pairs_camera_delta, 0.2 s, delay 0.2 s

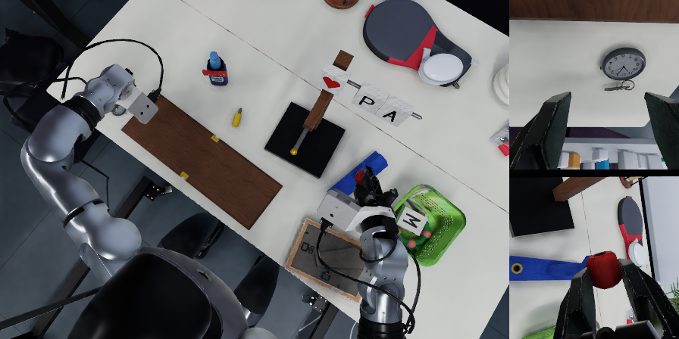R 199 19 646, 4 -67 74, 25 -71 -66, 23. L -318 -169 839, -33 -1 94, -58 79 -19, 54. Camera 833, 0 -22 -98

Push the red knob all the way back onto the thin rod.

R: position x=+82 y=-58 z=-75 rotation rx=+26.5 ry=+12.8 rz=-0.6 grip=-23 | L: position x=+0 y=+0 z=+0 grip=+1
